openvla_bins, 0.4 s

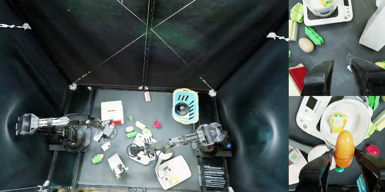R 26 323 1050, -8 26 96, -21 -95 24, 36. L -209 262 1064, 52 60 61, -45 80 -40, 24. Camera 1236, 5 -44 -90

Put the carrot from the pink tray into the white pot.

113 127 150 129 126 128 107 128 128 128 128 128 128 98
